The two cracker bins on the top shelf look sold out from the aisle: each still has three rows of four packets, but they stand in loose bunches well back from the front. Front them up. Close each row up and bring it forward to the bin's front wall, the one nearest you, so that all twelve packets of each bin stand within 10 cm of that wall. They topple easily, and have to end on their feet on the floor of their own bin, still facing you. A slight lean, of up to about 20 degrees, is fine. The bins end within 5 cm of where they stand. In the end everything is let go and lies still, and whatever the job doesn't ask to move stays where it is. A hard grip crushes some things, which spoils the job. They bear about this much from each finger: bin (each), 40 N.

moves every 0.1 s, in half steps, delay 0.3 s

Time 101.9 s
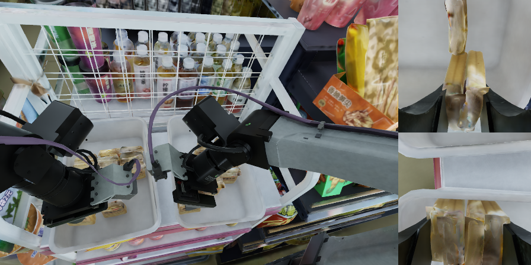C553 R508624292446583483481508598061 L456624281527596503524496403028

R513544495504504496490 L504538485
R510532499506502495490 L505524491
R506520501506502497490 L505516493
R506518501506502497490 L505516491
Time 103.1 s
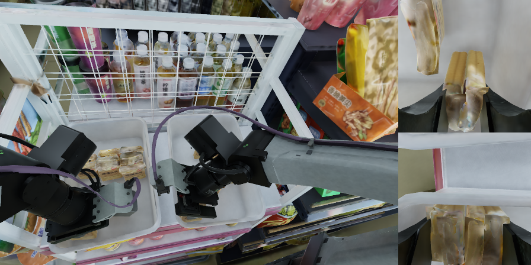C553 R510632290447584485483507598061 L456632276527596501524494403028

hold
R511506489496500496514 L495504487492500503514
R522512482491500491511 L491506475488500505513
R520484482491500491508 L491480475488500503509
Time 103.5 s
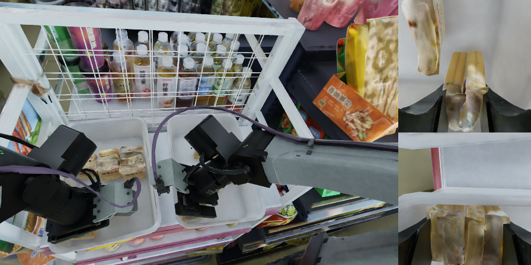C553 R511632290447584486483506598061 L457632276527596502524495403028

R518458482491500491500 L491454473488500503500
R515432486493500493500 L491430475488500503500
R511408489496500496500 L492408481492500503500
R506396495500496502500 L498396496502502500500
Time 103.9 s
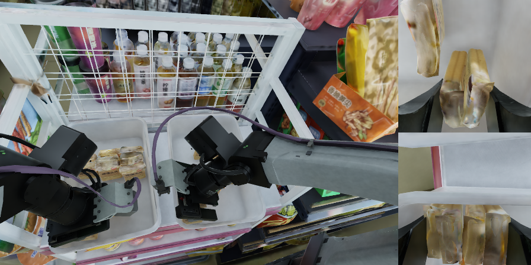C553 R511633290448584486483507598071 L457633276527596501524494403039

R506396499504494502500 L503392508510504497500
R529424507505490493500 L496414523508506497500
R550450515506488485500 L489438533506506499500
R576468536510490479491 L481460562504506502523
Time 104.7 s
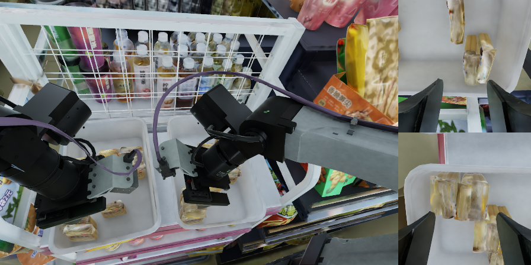C553 R515616294453587486481505598066 L457615283527596502523496403055

R599524564507494469500 L469516608504504502500
R584522547503496474500 L471520588
R568516535500498478500 L473518569502502502500
R544502517499496486500 L478504537
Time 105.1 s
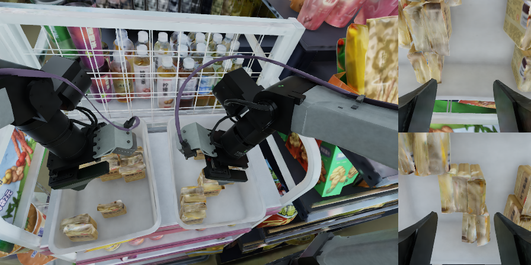C553 R528617307463593494484500599063 L453618302527596505524498403062

R529494507499496490500 L484492518
R520488500497494492500 L487486509
R516488496497496494500 L487486509
R516488496497496494500 L489486507
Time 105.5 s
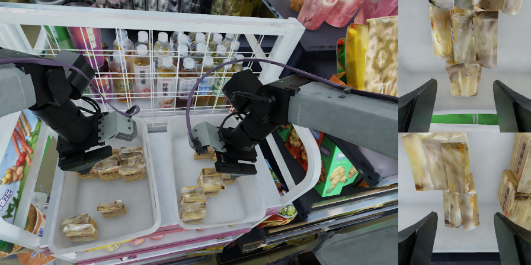C553 R536622313471596496485500599063 L451623312527596505525498403062

R516488496495498494500 L489486507
R514488497496498496500 L488488505
R510492495 L490494501
R507500493 L494498497
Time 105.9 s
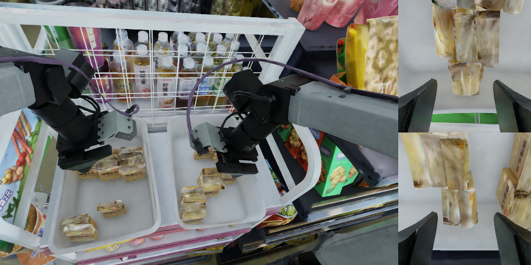C553 R537621313472596496483499599063 L451622313527596506524499403062

R503502494 L498504496
L500504498
hold
hold
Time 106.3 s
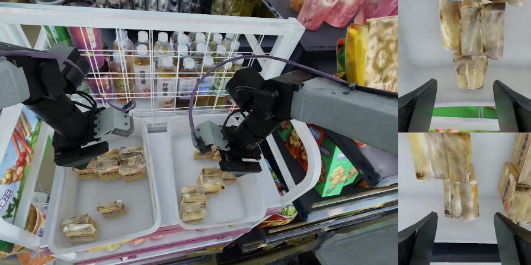C553 R539620313473596494482501598063 L449621313527596506524500403062

hold
hold
hold
R494502503504500502500 L500502500502500500500
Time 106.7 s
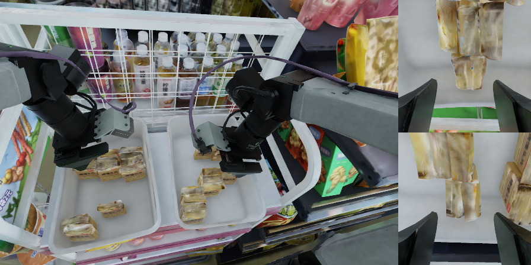C553 R539620313474596494482502598063 L449621313526596505523499403062

R488506503506500503500 L498504498506500499500
R488520505506502503500 L498520500506500499500
R489534507508502503500 L498534502506500499500
R492556503 L500542504508500499500
R496568496502502500500 L501552506508500499500
R497566494500502500500 L498552500504500500500
R497558494500502500500 L498548500
R496538496 L500534504
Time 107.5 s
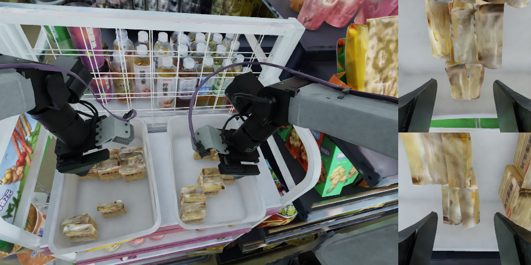C553 R539624313473596495482500598063 L449627311526596504523497403062

R494524501 L500526502
R492514501 L500516504
R494512499 L500514504
R496512496 L498514500
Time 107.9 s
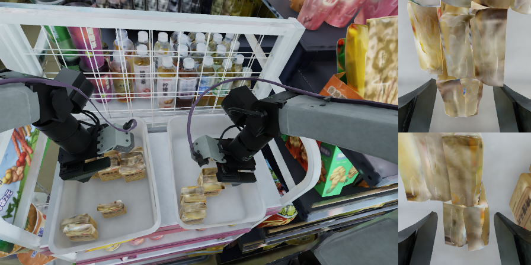C553 R539631312474596493482502598063 L449632311526596504523498403062

R495514494 L498514498
R497510494 L498510498
R496506496 L500506500
hold
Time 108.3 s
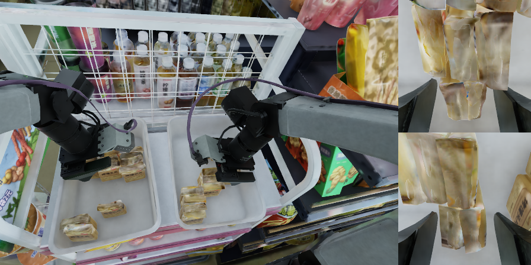C553 R539632313473596494483501598063 L449633311527596505523499403062

hold
hold
hold
hold
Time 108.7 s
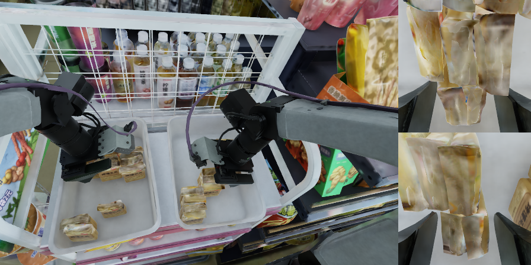C553 R538633312473596495483501599063 L449634311527596506523499403062

R502500498498498498460 L500498498498500500460
R502498498498498498460 L498496498498500500460
R502498498498498498470 L498496498498500500471
R502496498498498498486 L500494498498500500489
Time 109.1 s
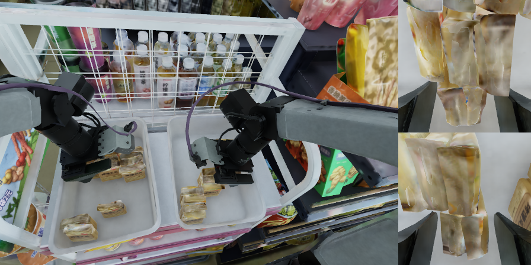C553 R538633312473596495483501599055 L449634311527596506523499403054

R509496487494498497487 L497494486492500501488
R514494478489498493487 L495494474488500503488
R516470484491498495490 L492464485492500501490
R517446492494500497490 L490432499498498500490
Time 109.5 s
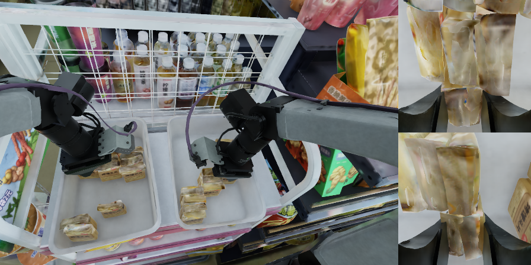C553 R538633312473596495483500599030 L449634311527596506523499403029

R513438491498502500490 L495424494502496500488
R505436491 L503426490506496497488
R511448469 L511442453502498498489
R513460452500502502490 L518448426502496498488
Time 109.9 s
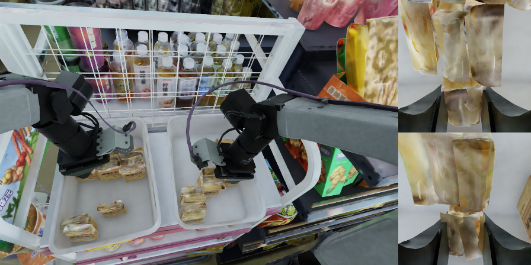C553 R540632310476597491483505598030 L449633309526597503523496403030

R515472436 L522454407500496498489
R520484423492502499490 L531460410500496496488
R520488423492502499490 L531466418
R518488428492502499490 L530470422502498496489
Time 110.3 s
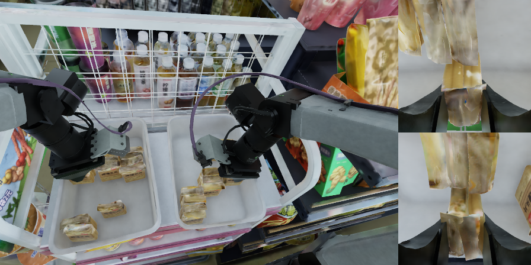C553 R540626307474596494483502599030 L448628303526597502524495403030

R508488445496502502490 L528470447508498495490
R502488460500502504490 L527470469512498495488
R499502476503502506490 L523492488513498495488
R498516484503502506490 L517512494512498495488
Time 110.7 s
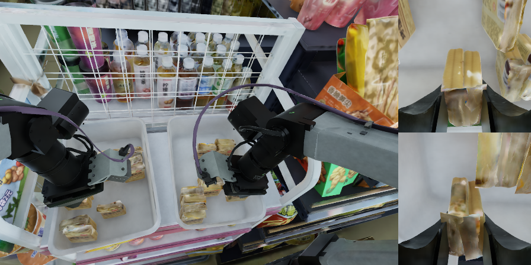C553 R542625297475596491482505598030 L451627288526597498523492403029

R503532488500502504490 L511528493508496495490
R503538490500502504490 L507532491504496498490
R498524496 L508516495
R498512498 L508504497502498498489
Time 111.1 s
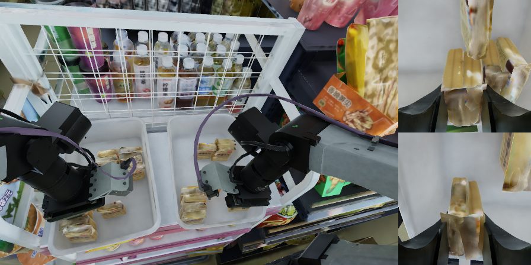C553 R544628292476597489482507598030 L453630284526597499523493403030

L508496499502498498489
L508494499502498498489
L506494497
L506492497500498498489
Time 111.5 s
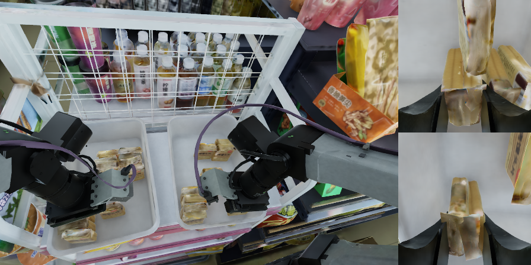C553 R544632291475596490482506598030 L453634283527596500523494403030

L506492497500498498488
L506492497500498498489
R498498498 L506492499502500500488
R498498498 L504492500502500500489
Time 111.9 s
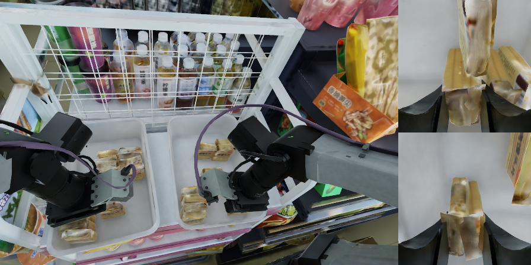C553 R544632291475596490482506598030 L453634283527596500524494403029

R498498498 L502492500502500500490
R498496498 L500492502
R498496498 L500492502
L500494502
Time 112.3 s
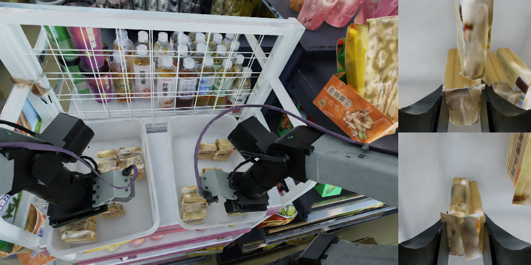C553 R544632291475596490483506598030 L454634282527596500524493403028

L500496500
L500498500500500500488
L500498500500500500488
L500500500500500500488
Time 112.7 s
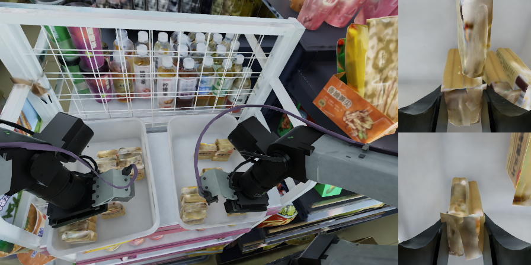C553 R544632291475596490483506598031 L454633283527596501524494403030

hold
R509502489493500495514 L497502486494500501514
R518504478489500491510 L493504475488500503511
R518480478489500491507 L491480475488500503507
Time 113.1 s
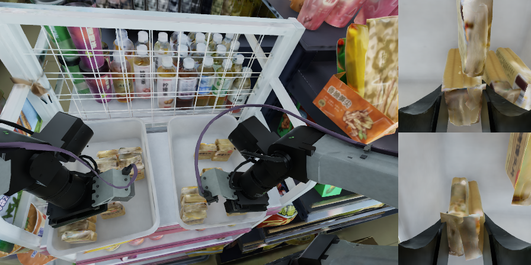C553 R544632291474596490483506598031 L454633283527596501524494403029

R516456480491500493500 L491454477488500503500
R512432485491500493500 L494430481490500503500
R507414491496500496500 L497416488494500501500
R497412506502498500500 L502416502500500498500
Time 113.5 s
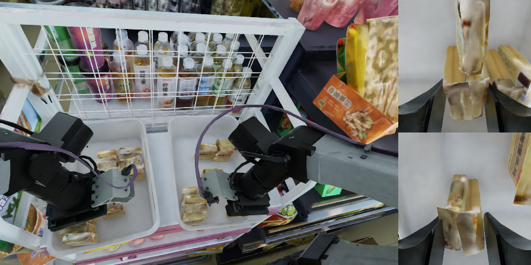C553 R545631290475596488483508598040 L454632282527596500524493403039

R492416515506496503500 L509420511504500496500
R488438536508494503500 L523442530505500489500
R486458554508494503500 L539462542504498483500
R481478586508494501522 L562482568506500477540
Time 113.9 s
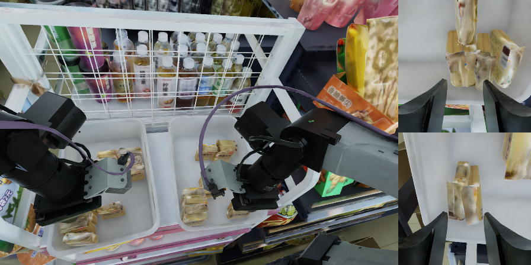C553 R544620290475596489483507598040 L454620282527596501524494403039

R478494613508496499522 L578500590505500473540
R472504634510496499514 L590518607505500469532
R467510642514494502500 L593528619509500467509
R466520648516494502500 L593536621513500468505
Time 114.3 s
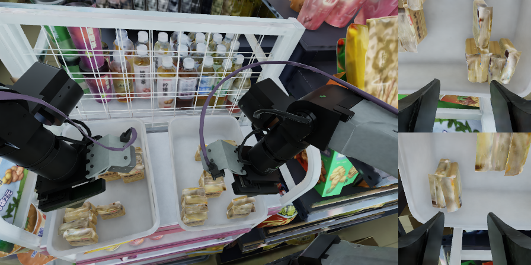C553 R542613298473596493483503598054 L459611290533594507525499403067

R468530648516496502500 L591544619513500468500
R473534626514496501500 L577548598509502475500
R479532605514496501500 L563546582506502479500
R486518572512496501500 L542532556504502485500
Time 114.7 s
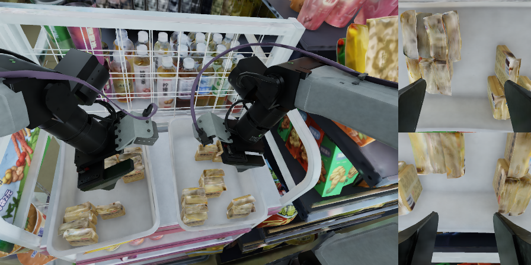C553 R538616316473596493484502599061 L470614305544589510525498403086

R489508551512496501500 L530520539505502487500
R494504539510496499500 L523514528505502491500
R494504535510496499500 L521514526503502492500
R496504535510498499500 L519516524503502494500
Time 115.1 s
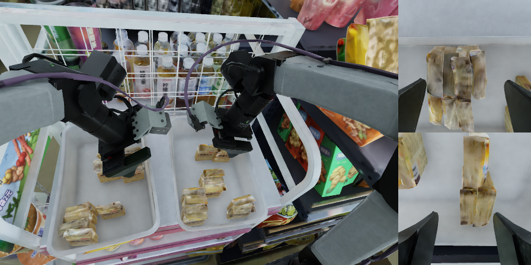C553 R535620327472596495484500599061 L477619313550586511525498403086

R496504535508498499500 L519516524503502494500
R497504530508498497500 L514516519
R500504520506498497500 L509512511
R503502510 L505504508
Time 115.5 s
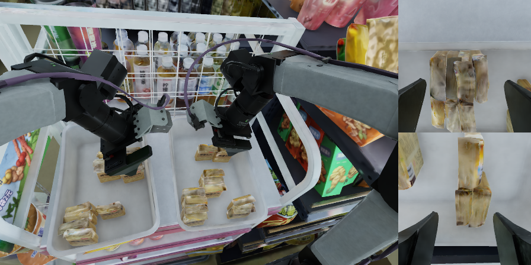C553 R535620329472596496483499599061 L478619315551585512525499403086

R504500504 L503498506
hold
hold
L498504496
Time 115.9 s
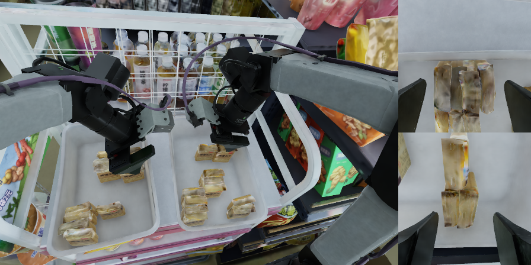C553 R534620332472596499482496598061 L479621316553584512524499403086

L498504496
L498504496
L498504496
L498504496
L498504496
L498504496
L498504496
L498504496
L498504496
L498504496
L498504498
L498504498
R502502498500502502500 L498504502500498500500
R506506497504504502500 L500506504504498500500
R504520500504504504500 L501520508
R502534500504502504500 L501532508
R502544498 L501544508
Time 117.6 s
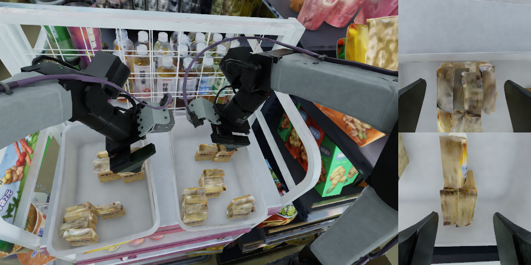C553 R535620332473596500482496598061 L479621317553584513524499403086

R500554496502502502500 L501558506
R501556492500502500500 L498560502500498500500
R501552490496502498500 L498552502498498500500
R501542492 L501526506
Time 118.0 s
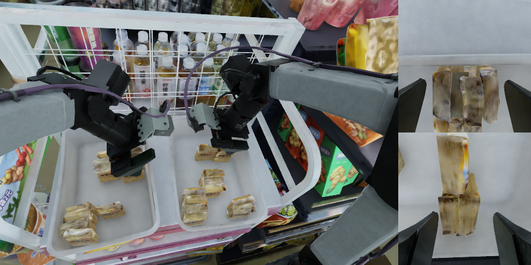C553 R536626332472596500483495598061 L479626316553584513524499403086

R501530492 L501510508
R501520492 L501500508
R503516490 L501500506
R503516488 L498500504
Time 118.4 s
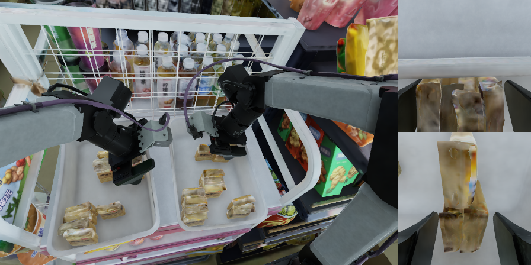C553 R536631331473596500483495598061 L479634315553584511524497403086

R503516488
R503514488
R501510492
R500506496
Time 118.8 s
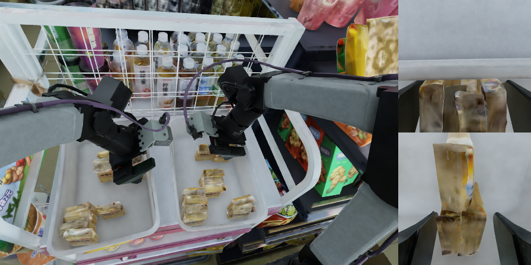C553 R536632331472596500483495598061 L479634316553584512525498403086

hold
hold
hold
hold
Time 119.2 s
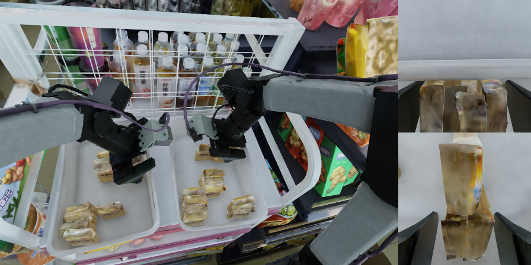C553 R536633330473596499484496599061 L479634316553584512525498403086

R500498500500500500460 L500498500500500500460
R500498498500500500460 L500498500500500500460
R500496498500500500471 L500496498500500500474
R500496498500500500487 L500496498500500502488
R505496489496498498487 L495498488494500503488
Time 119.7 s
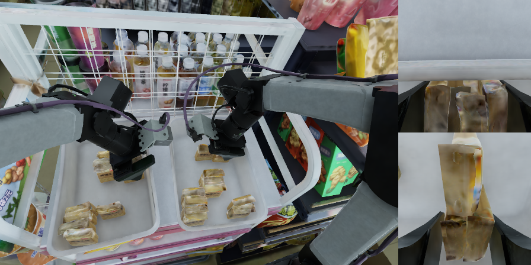C553 R536633330473596499484496599039 L479634316553584512525498403064

R510494481492498497488 L490500479490498505488
R513470487494500499490 L503468492494498503490
R515446494498500498490 L519434506500500500490
R512438485 L523424504504498500490
R508430481502500502490 L526422499508498497490
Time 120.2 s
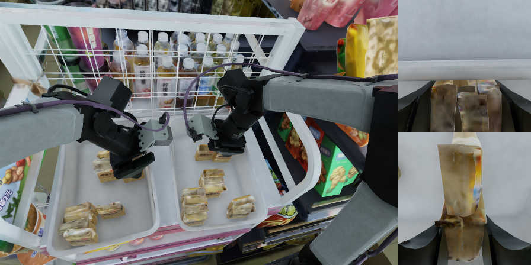C553 R536633330473596499484497599030 L479634316553584512525498403058

R510438459502500504490 L523444467
R512446438500500502490 L518448446504498500490
R517462418494502501490 L519448432
R516474404490500499490 L523446437508498497490
